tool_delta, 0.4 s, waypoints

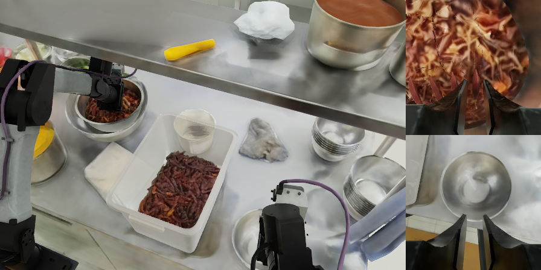R 149 665 245, 11 68 72, 99 0 -16, 21. L -300 794 755, 8 81 59, 99 0 -14, 21. Camera 872, 0 78 63, 100 0 0

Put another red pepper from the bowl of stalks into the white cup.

R500500500500500500501 L524500481500507500485
